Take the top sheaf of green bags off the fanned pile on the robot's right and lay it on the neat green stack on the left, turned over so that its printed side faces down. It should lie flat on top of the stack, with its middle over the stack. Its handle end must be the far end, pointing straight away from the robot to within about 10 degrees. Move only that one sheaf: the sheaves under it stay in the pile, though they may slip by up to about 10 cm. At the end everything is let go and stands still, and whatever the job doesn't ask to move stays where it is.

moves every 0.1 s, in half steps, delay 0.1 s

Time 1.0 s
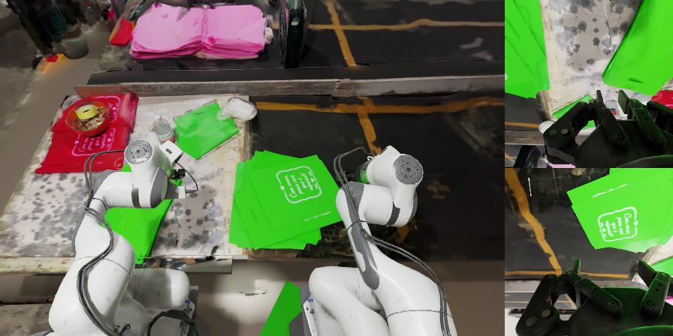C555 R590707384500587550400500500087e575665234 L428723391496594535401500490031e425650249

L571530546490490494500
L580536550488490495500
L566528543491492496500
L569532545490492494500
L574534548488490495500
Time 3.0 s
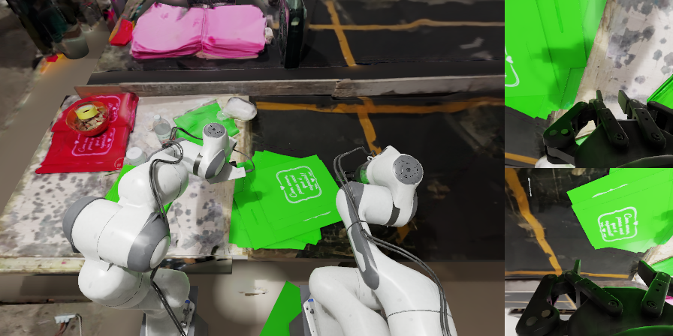C555 R590707384500587550400500500087e575665234 L470754413498599512403501474031e432638306

L561548547496494499500
L570554551495492497500
L560542543497494497500
L562546542495494497500
L564550544496494499500
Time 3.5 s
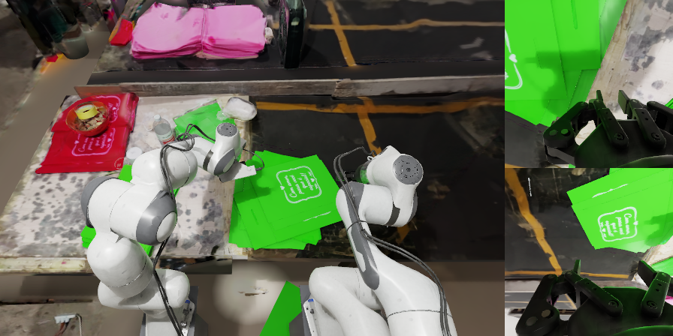C555 R590707384500587550400500500087e575665234 L479764419498600508404501471031e433642321

L572556548496494499500
L559544539496494499500
L558550541496494499500
L556552544496494499500
L559556545496494499500
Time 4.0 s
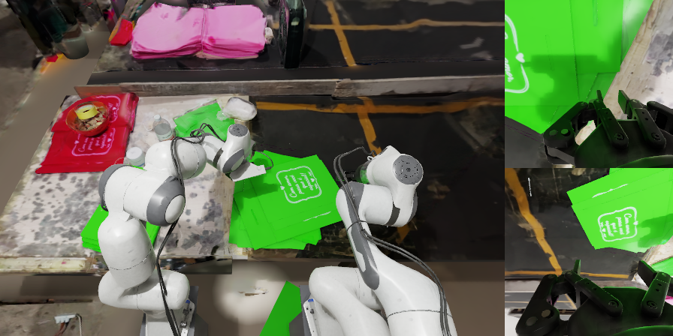C555 R590707384500587550400500500087e575665234 L489773424499600505405501469031e435649334

L549546539496494501500
L544542539496494501500
L540536536497494503500
L535530533497494503500
L529526528497496503500
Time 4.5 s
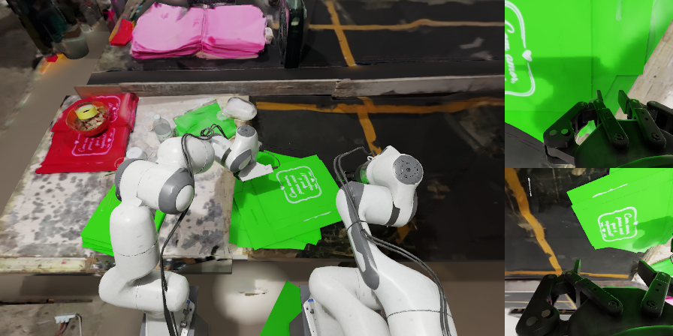C555 R590707384500587550400500500087e575665234 L498782428501600502406501467031e438656344

L525520525
L518516522
L515512521
L515510519499496504500
L514510517499496504500
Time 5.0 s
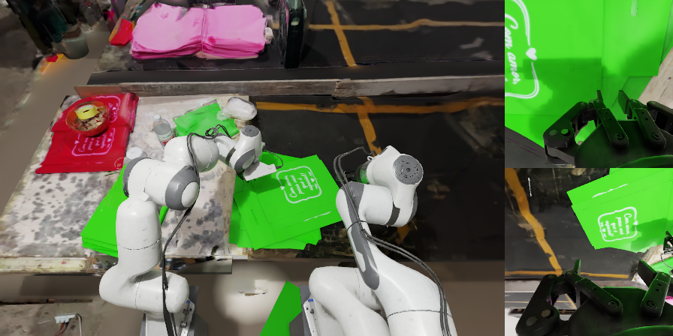C555 R590707384500587550400500500087e575665234 L501787431501600500406501466031e440660348

L514510517
L510506516
L507502513
L503498512
L502496510
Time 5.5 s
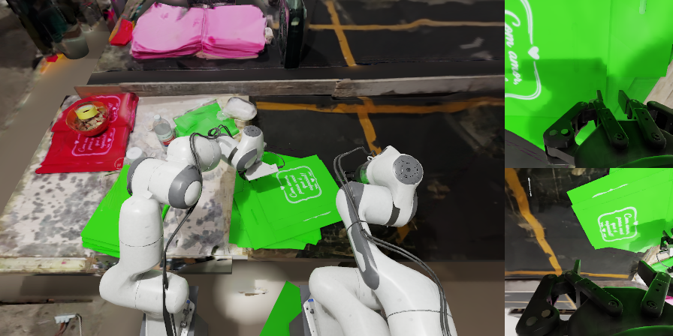C555 R590707384500587550400500500087e575665234 L503789432501600499406501465031e441663350

L500494508
L500494508
L502496508
L501498506
hold
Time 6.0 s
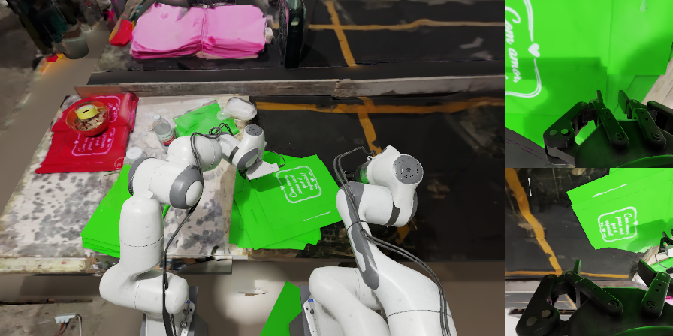C555 R590707384500587550400500500087e575665234 L503788433500600500406500465031e442663350

hold
hold
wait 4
L502518501
L503540503
L504558507500498500500
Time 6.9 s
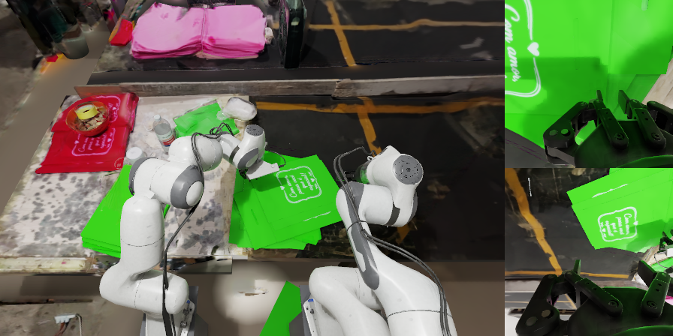C555 R590707384500587550400500500087e575665234 L503789433499600499406499465031e442664351

L507570511
L509564512
L511552512
L511530510
L508522508
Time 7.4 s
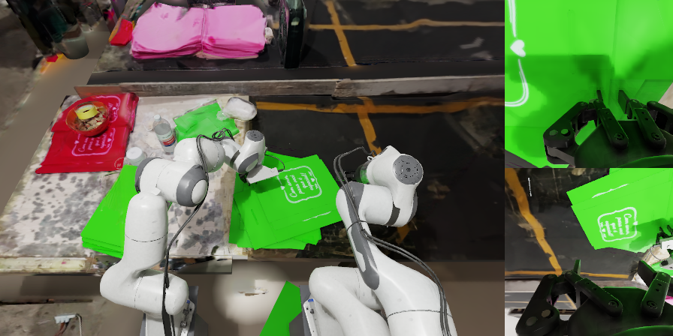C555 R590707384500587550400500500087e575665234 L503798433498600498407497464031e444668355

L507522504503498497468
L505524505503498495468
L503524503501498498472
L496524499500500498481
L495524497500500498490
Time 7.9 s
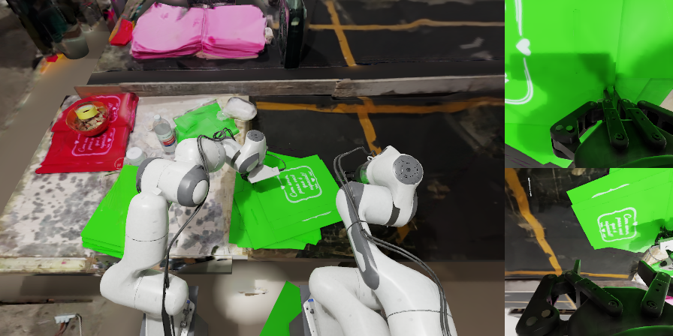C555 R590707384500587550400500500087e575665234 L504798435499600500407499464009e445669355

L495524497500500498490
L488508495500500498490
L484490492
L456490482
L431488470
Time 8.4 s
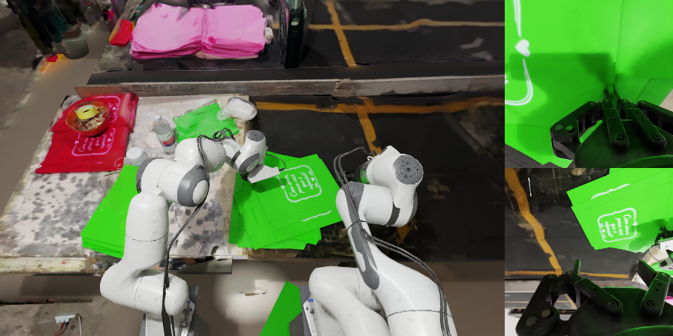C555 R590707384500587550400500500087e575665234 L504798435499600500407499463009e444669355

L412492462
L407496455
L430498458
L456496463
L477496466500504498523
